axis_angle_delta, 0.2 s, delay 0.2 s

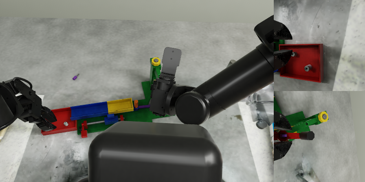R 462 -73 202, 68 -15 -72, -22 -98 0, 24. L 354 358 86, 6 -25 -97, 98 21 0, 23. Camera -20 18 833, 59 2 -81, 4 -100 0

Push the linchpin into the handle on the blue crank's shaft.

right position: 0.0 0.0 0.0; gripper: 4.4
left position: 0.0 0.0 0.0; gripper: 2.4
